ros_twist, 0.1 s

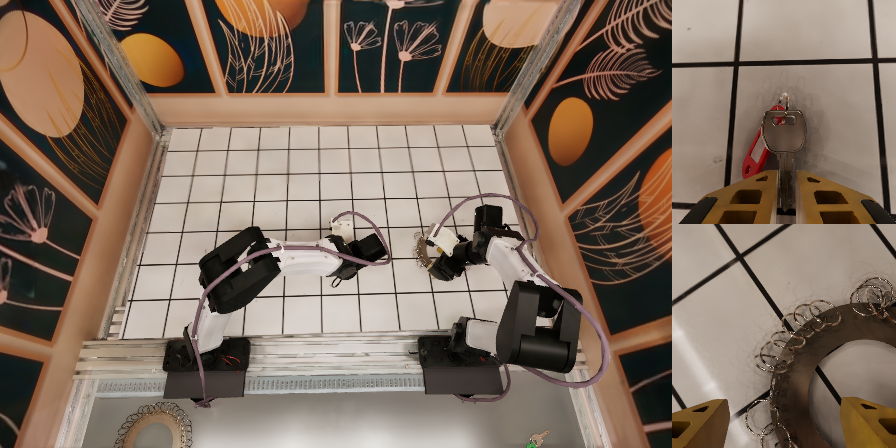R 227 -272 59, 25 41 -88, 84 -55 -2, 53. L 269 -7 34, 60 9 -79, 2 -99 -10, 6. Camera -154 14 957, 48 -2 -88, -2 -100 2

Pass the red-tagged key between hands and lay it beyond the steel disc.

right_twist: {linear: {x: 0.058, y: 0.055, z: 0.097}, angular: {x: 0.23, y: -0.11, z: 0.25}}
right_gripper: {position: 0.044}
left_twist: {linear: {x: 0.019, y: 0.011, z: 0.033}, angular: {x: 0.02, y: -0.09, z: -0.67}}
left_gripper: {position: 0.000}
